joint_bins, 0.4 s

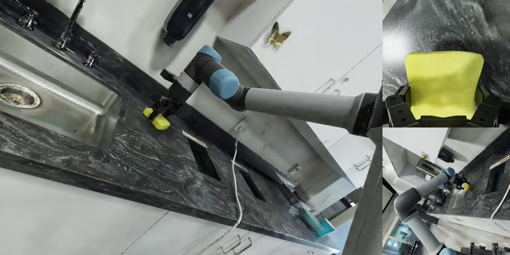R joints -181 -61 89 -118 -90 -25, 653 126 200, -1 0 -100, 41 -91 -1, 66. Camera 181 514 441, 61 -74 -28, -43 -61 66

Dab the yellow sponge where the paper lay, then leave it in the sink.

128 128 128 128 128 128 79
